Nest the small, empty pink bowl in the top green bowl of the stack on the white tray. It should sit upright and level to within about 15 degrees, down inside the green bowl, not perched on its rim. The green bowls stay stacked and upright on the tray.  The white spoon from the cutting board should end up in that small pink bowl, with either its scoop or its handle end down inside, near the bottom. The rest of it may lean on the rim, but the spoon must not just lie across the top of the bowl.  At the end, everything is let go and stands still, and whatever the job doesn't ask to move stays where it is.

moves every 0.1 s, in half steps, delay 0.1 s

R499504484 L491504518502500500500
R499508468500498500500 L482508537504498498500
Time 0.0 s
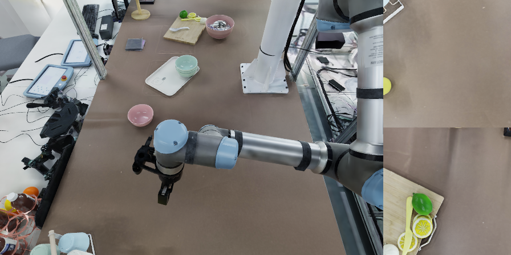C556 R493689704489599500490499600088 L478687316489599498524505597088

R497520426500494500500 L460516582508496496500
R493528390500492500500 L439524619512494495500
R491538350500490498500 L421532658516492493500
R490546324500488498500 L410538684518490493500
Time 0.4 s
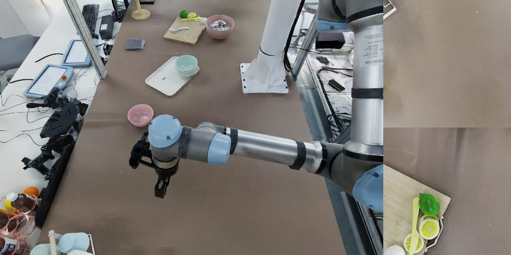C556 R492692697489599500489499599088 L474689324490600500523502597088

R491554306500486498494 L403542701520490491500
R489562296500486498494 L399546709520490491500
R491574296498484498479 L398550713522490491495
R491584298498484498479 L396552715522488491495
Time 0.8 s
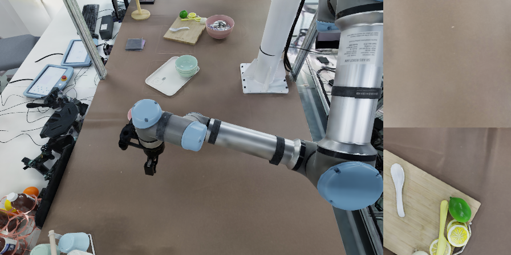C556 R491698675491600499483499599086 L463694347493599508519494598088

R491594312498486498463 L398558715522488489488
R492600326498486498466 L398562715522488489488
R494588360500490500466 L400570713524488489477
R495574388500492500474 L400578711524488489479
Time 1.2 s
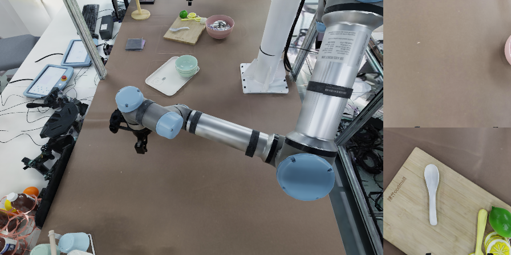C556 R490709653492600498477500597063 L450701373497599516514484598080

R499550426500494500482 L405582703524488489469
R498530454500496500493 L409586694522490489471
R499516474 L425574662518492491476
R499508488 L440562631516492493479
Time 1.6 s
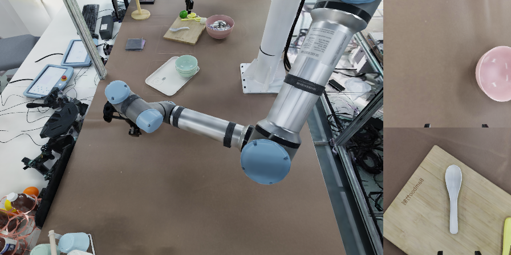C556 R489716642492600498475500597041 L438710397500597526508475596056

R500504494 L460542588510494496490
R500502496 L477526555506496498494
L487514531
L495506516
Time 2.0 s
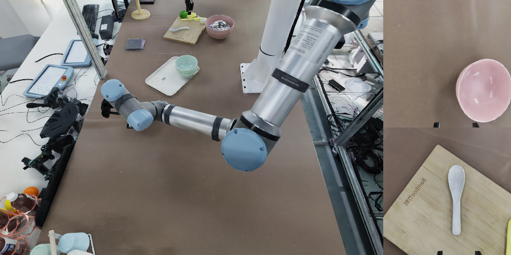C556 R489717641492600498474500597041 L433716409501595530505470595040

L498502510
L498500506
hold
hold
